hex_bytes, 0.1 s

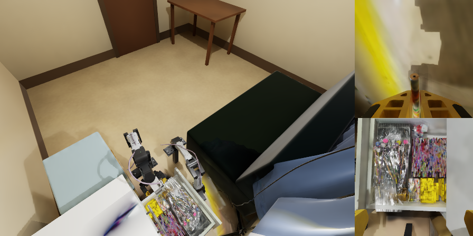R -124 1008 292, 31 88 -37, -77 0 -64, 94. L 215 1603 438, 30 93 23, -91 35 -23, 6. Camera 1636, 0 78 63, 100 0 0

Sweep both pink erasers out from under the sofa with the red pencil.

8008008008008008000008387D37F67F482788FFFF
